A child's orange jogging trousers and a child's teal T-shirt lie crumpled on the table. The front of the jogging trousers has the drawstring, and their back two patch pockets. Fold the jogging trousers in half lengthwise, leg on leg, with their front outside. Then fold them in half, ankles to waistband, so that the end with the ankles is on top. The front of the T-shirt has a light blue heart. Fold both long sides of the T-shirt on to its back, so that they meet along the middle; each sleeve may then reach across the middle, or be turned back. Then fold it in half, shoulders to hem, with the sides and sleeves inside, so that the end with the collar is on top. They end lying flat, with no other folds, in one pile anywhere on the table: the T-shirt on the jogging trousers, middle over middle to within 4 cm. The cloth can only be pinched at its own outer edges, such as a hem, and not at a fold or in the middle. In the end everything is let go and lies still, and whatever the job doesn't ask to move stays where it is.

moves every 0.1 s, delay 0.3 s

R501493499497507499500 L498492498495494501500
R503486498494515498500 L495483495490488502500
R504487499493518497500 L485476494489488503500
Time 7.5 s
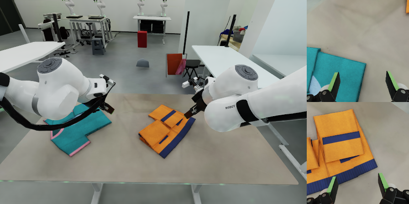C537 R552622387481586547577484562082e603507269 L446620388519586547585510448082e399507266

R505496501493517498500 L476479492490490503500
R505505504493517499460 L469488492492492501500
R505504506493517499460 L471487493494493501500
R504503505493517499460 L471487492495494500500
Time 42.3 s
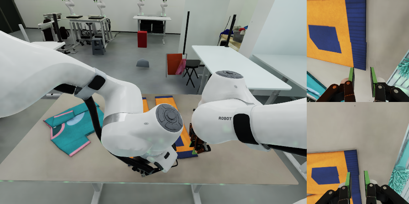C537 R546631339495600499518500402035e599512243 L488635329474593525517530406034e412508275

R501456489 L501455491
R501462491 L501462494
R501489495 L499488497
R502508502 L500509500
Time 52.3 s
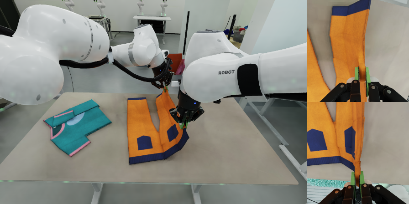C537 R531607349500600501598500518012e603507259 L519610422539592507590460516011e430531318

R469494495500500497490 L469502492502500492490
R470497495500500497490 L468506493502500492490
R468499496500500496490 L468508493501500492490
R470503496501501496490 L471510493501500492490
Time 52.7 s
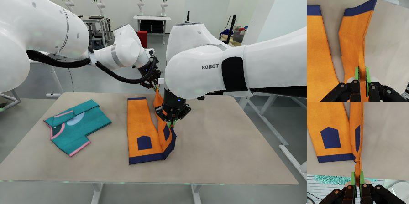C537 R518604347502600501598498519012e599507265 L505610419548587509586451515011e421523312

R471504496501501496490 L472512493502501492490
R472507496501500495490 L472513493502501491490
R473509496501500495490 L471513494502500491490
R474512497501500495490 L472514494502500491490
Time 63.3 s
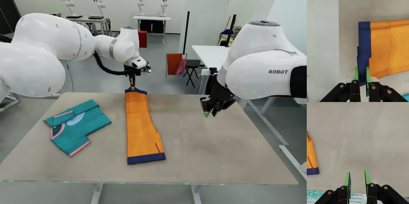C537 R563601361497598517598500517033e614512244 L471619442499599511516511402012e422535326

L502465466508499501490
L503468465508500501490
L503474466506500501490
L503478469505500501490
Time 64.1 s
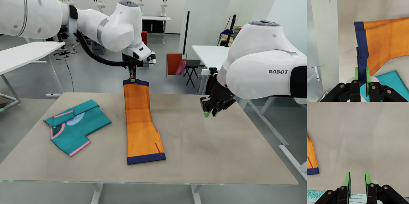C537 R563601361497598517598500517033e614512244 L476593417495596529515529406012e415514297

L503490468505500501490
L503490468505500501490
L503492466506500501490
L503493466506500501490
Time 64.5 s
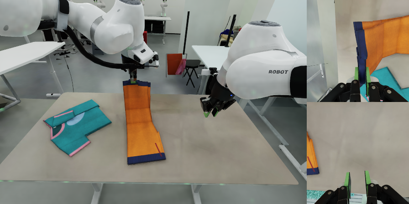C537 R563601361497598517598500517033e614512244 L478588404494593535514536408012e410510286

L503496467505499500490
L504497467505499500490
L504499468505500501490
L503501466506500501490
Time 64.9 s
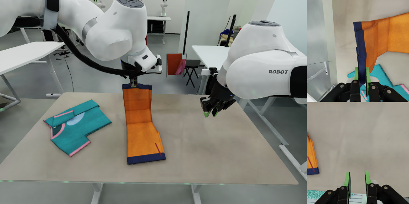C537 R563601361497598517598500517033e614512244 L480586390493591542514542411012e406508275

L503503467506500501490
L503504468506500501490
L504507468505500501490
L504508469505500500490
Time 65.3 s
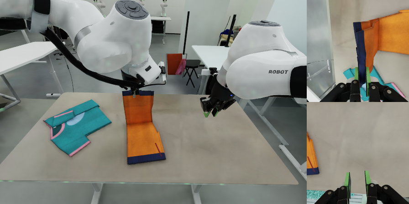C537 R563601361497598517598500517033e614512244 L482587376492587548514549414012e402507266

L503510469506500500490
L502511470506500501490
L503513470506500501490
L503514472505500501490
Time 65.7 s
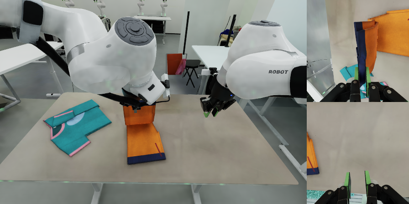C537 R563601361497598517598500517033e614512244 L485591363492584554513554417012e398508258

L503516473505500500490
L503518474505499500490
L503520476505500501490
L502521477505500501490
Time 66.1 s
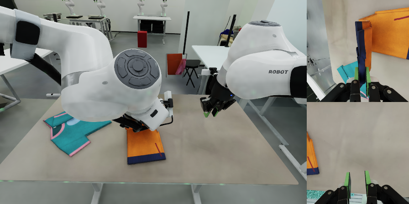C537 R563601361497598517598500517033e614512244 L486597351490580559512560421012e397509253

L503523480505500500490
L503525481504500500490
L503525486
L502523491502500500490
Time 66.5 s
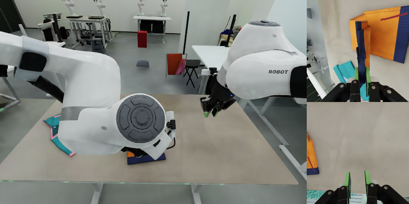C537 R563601361497598517598500517033e614512244 L488607341490576564512565424012e398509251

L501522494
L501524494
L502524495
L502524496
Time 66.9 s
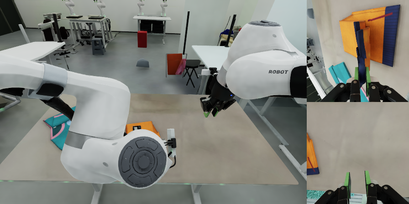C537 R563601361497598517598500517033e614512244 L488617335489575565511566426012e401509252

L501514498
L500503500
L500498501500500500519
L500498500500500500519
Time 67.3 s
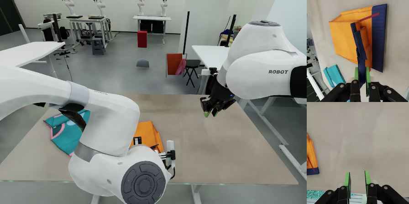C537 R563601361497598517598500517033e614512244 L489626333489575566511566426012e405508256

L500499498500500500519
L501498497501500500510
L501498496
L500498496
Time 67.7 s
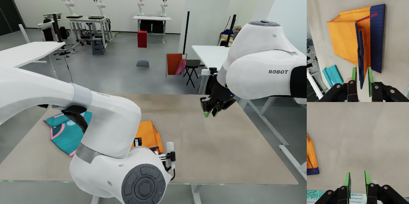C537 R563601361497598517598500517033e614512244 L489626333489575565512566426030e406508256

L500477493
L500455491
L500461493
L498488497
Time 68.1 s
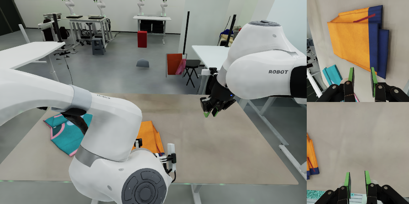C537 R563601361497598517598500517033e614512244 L490624331489575566512566426031e404509254

L499509502
L501502503
L501496500
hold
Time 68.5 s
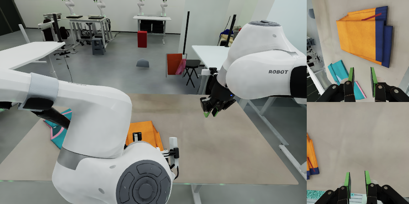C537 R563601361497598517598500517033e614512244 L489616329489575565512566426031e398510248

hold
hold
hold
hold
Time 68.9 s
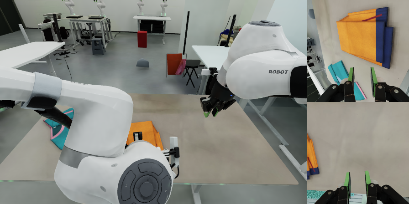C537 R563601361497598517598500517033e614512244 L490614329489574566512567427031e399509250

L495501509498496499500e503499503
L481504531493485496500e508497511
L460507561486471492500e515495524
L438511584481460488500e519493537
L413513594480452484500e515494545
L388514592482446480500e506496548
L367514582485443478500e497499547
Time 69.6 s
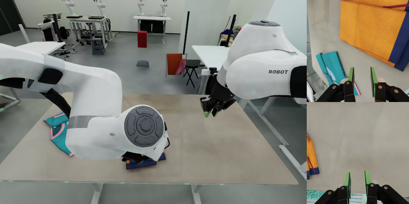C537 R563601361497598517598500517033e614512244 L473617351476586545549551429031e402508257

L353515565490444479500e489501545
L353514542494448481500e483503538
L367511520498456484500e480503528
L395508505500467488500e483503519
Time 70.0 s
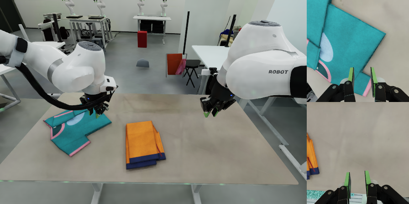C537 R563601361497598517598500517033e614512244 L416623384484599506598516489031e402507274

L439505499500481494500e489502511
L482502500499493498500e496501506
L503500503
L503500501
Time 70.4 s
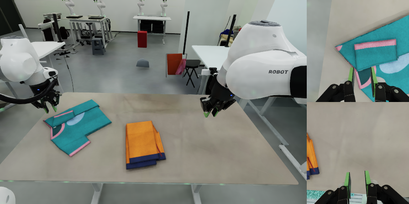C537 R563601361497598517598500517033e614512244 L370627388500600501592499539031e396508283

L498501500
hold
hold
hold
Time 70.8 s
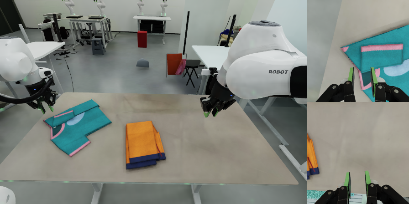C537 R563601361497598517598500517033e614512244 L371627388501600500591499540031e395509284

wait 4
L500503500
L500506501
L500506501
L500506502
L500506501
L500507501501501500500
L501507501
